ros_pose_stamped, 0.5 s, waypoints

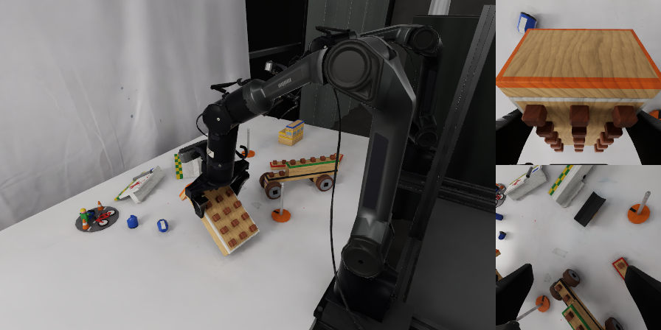R 388 -52 212, 45 36 -82, 6 -93 -37, 99. L 332 284 102, 19 -6 -98, -17 -98 3, 95. Camera -47 715 497, 50 -73 -47, -83 -56 0
right_pose: {position: {x: 0.3876, y: -0.0524, z: 0.2119}, orientation: {x: -0.954, y: 0.014, z: -0.231, w: 0.192}}
right_gripper: {position: 0.0993}
left_pose: {position: {x: 0.3322, y: 0.2839, z: 0.1019}, orientation: {x: 0.991, y: -0.085, z: 0.097, w: 0.023}}
left_gripper: {position: 0.0952}

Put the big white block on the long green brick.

right_pose: {position: {x: 0.4510, y: -0.0611, z: 0.2271}, orientation: {x: -0.919, y: 0.206, z: -0.295, w: 0.161}}
right_gripper: {position: 0.0998}
left_pose: {position: {x: 0.3714, y: 0.2616, z: 0.1314}, orientation: {x: 0.970, y: 0.100, z: 0.200, w: 0.099}}
left_gripper: {position: 0.0546}
